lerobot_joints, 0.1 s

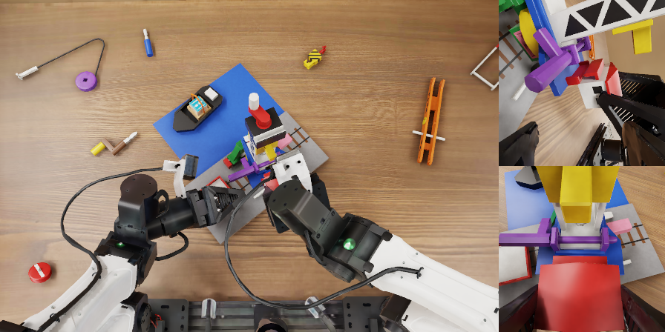R joints 53 68 36 -16 20 22, 236 -33 135, 65 28 -71, 39 -92 0, 56. L joints -14 65 8 27 49 -51, 216 62 128, 36 -88 -31, -14 -38 91, 62. Camera 29 21 890, 31 1 -95, -1 -100 -1
{"right_j1.pos": 53.1, "right_j2.pos": 68.2, "right_j3.pos": 35.6, "right_j4.pos": -16.4, "right_j5.pos": 20.5, "right_j6.pos": 22.2, "right_grip.pos": 62, "left_j1.pos": -14.3, "left_j2.pos": 64.8, "left_j3.pos": 8.4, "left_j4.pos": 27.2, "left_j5.pos": 49.5, "left_j6.pos": -50.6, "left_grip.pos": 69}

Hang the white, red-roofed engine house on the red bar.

{"right_j1.pos": 53.4, "right_j2.pos": 69.2, "right_j3.pos": 33.8, "right_j4.pos": -14.1, "right_j5.pos": 20.3, "right_j6.pos": 22.0, "right_grip.pos": 17, "left_j1.pos": -14.3, "left_j2.pos": 64.8, "left_j3.pos": 8.4, "left_j4.pos": 27.2, "left_j5.pos": 49.5, "left_j6.pos": -50.6, "left_grip.pos": 69}
